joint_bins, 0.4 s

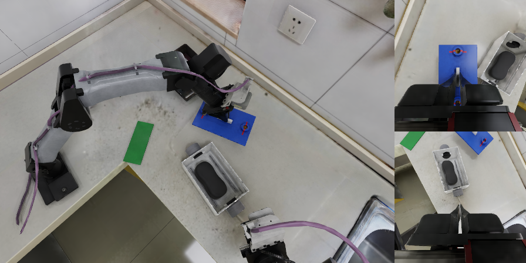R joints 1 93 80 -50 -44 -61, 371 -210 183, 33 70 -64, 94 -33 12, 2. L joints -17 138 129 -42 32 32, 541 64 124, 35 -67 -65, -88 -48 1, 8. Camera 284 -114 725, 24 30 -92, 79 -61 0

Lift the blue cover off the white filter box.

128 128 128 128 128 128 0 128 131 95 164 128 129 0
